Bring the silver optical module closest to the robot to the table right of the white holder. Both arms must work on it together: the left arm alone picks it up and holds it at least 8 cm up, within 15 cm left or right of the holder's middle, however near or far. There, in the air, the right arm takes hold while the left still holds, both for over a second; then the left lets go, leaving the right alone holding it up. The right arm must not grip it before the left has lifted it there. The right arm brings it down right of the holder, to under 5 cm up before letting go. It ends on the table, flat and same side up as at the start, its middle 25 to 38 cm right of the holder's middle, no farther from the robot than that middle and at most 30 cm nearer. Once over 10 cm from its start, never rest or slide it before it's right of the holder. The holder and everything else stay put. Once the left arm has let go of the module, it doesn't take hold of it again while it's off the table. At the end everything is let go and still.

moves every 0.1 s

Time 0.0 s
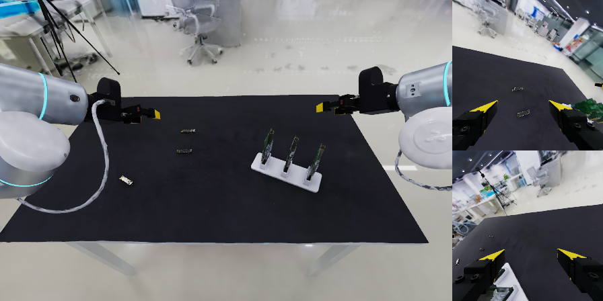C548 R571605383449564558586538534085e638510254 L433606379550566556587459472085e353524249

L497501498501503500460
L495503496502507501460
L489506494502510500467
L485506493503512500486
L481507493503513500495
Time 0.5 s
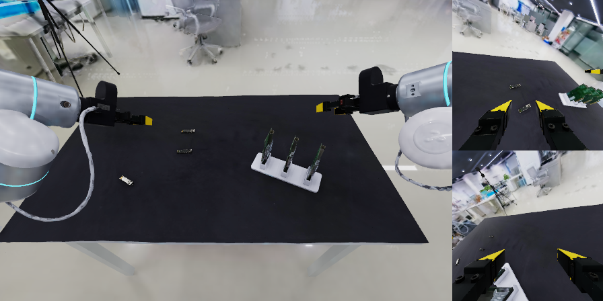C548 R571605383449564558586538534085e638510254 L430609376558565549580463453039e348528246

L480508492504515500500
L478507492504515500500
L477507493504515501500
L476507494505515501500
L475507496504515501500
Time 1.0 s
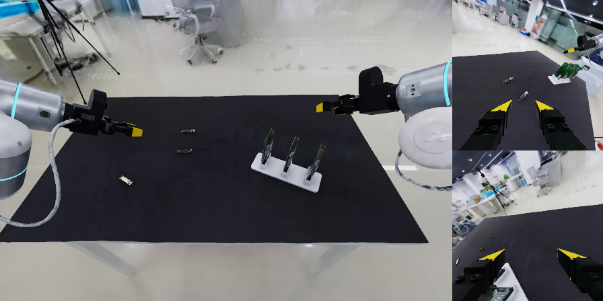C548 R571605383449564558586538534085e638510254 L424613370571563532560469427038e341533241

L475508495504515501500
L475507497505515501500
L477508495504515501500
L477509496505515502500
L478509496505515502500
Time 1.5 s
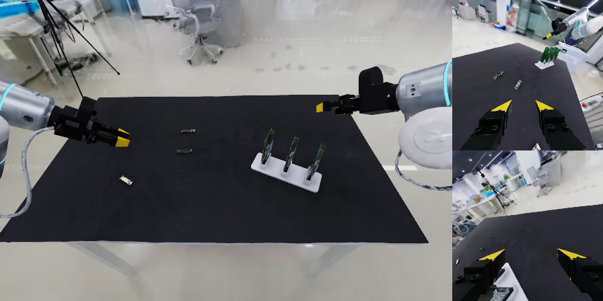C548 R571605383449564558586538534085e638510254 L415617365577563514535478409038e339536241

L479509496504515501500
L479509497505516501500
L479509497505516501500
L480509497504515501500
L482509498505515502500
